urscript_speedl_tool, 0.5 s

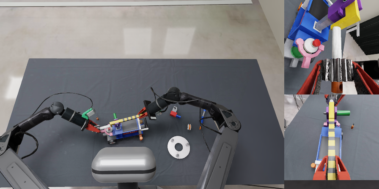R 4 979 362, -68 71 -20, -29 -1 96, 14. L -221 1012 295, 82 50 -29, 21 -73 -65, 42. Camera 1208, 2 89 45, 100 -2 0

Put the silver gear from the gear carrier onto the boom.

speedl(in_tool([0.000, -0.001, 0.000, 0.00, 0.00, 0.00]), a=5) # right
rq_move(255) # right
speedl(in_tool([0.012, 0.000, 0.013, 0.00, 0.00, 0.00]), a=5) # left
rq_move(255) # left
